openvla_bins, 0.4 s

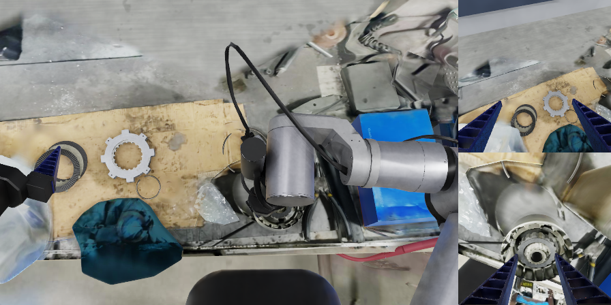R 97 97 899, 0 27 96, 85 -50 14, 56. L -308 -15 681, 22 -62 75, 97 25 -8, 103. Camera 944, 0 -27 -96

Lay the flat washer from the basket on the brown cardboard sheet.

128 129 132 128 128 128 137 128 128 128 128 128 128 255
